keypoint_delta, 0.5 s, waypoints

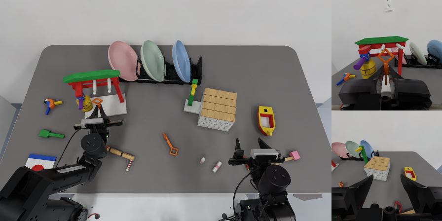R 289 690 231, -3 34 94, 100 1 2, 73. L -247 719 376, -14 5 99, 99 6 13, 9. Camera 880, 1 89 45, 100 -1 0

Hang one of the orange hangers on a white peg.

R500500500495500500504500500 L496495509488487498505490500
